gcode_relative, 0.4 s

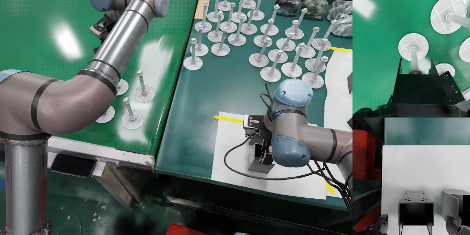R 355 -248 118, -1 -3 -100, 98 -18 0, 87. L 717 329 198, -24 44 -87, -88 -47 1, 63. Camera 9 8 880, 53 4 -85, 2 -100 -4

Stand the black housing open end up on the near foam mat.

T1 G91 G1 X10.2 Y20.1 Z7.6 A11.8 B-2.3 C-0.2 S87.3
T2 G91 G1 X-0.1 Y0.2 Z23.8 A0.0 B0.0 C0.0 S23.7
